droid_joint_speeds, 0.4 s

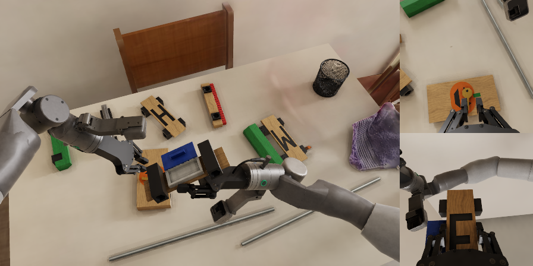R joints 13 45 -41 -97 -109 14 -56, 361 -26 259, 16 92 37, -97 7 25, 46. L joints -88 26 105 -58 -47 2 -73, 478 40 130, -23 -58 -78, -94 34 3, 14. Camera 121 20 811, 50 -18 -85, -33 -94 0

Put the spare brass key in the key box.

[0.00, 0.00, 0.00, 0.00, 0.00, 0.00, 0.00, 1.00, -0.02, -0.12, 0.24, 0.18, -0.07, -0.22, 0.04, 0.81]
